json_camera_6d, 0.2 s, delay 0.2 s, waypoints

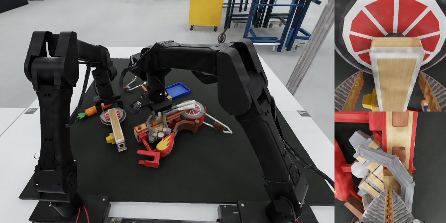R -39 17 667, -4 71 70, -54 -61 59, 0. L -228 18 753, 14 90 41, 92 -27 28, 57. Camera 566, -1 -75 -66
{"right": {"position": [-0.039, 0.017, 0.667], "rotation": [-0.842, 0.356, -0.406, -0.539, -0.606, 0.586], "gripper": 0.000}, "left": {"position": [-0.228, 0.018, 0.753], "rotation": [-0.366, -0.339, 0.867, 0.920, -0.272, 0.282], "gripper": 0.057}}

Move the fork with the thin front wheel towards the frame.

{"right": {"position": [-0.038, 0.017, 0.671], "rotation": [-0.842, 0.359, -0.402, -0.538, -0.613, 0.578], "gripper": 0.001}, "left": {"position": [-0.226, 0.023, 0.755], "rotation": [-0.363, -0.340, 0.868, 0.923, -0.259, 0.284], "gripper": 0.056}}
